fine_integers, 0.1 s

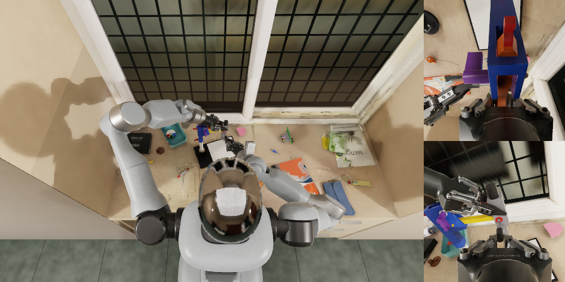R 496 -30 222, 79 36 -50, 20 -92 -35, 13. L 559 -26 236, 15 -69 -71, 98 21 0, 25. Camera -151 26 1309, 50 2 -86, 0 -100 -2
49597,-2993,22205,-24155,-247,-12703,1252,55881,-2621,23606,15446,19083,-6356,2533

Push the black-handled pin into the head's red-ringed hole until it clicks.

49997,-2831,22013,-24178,-201,-12640,0,55626,-2680,23508,15504,19069,-6429,0
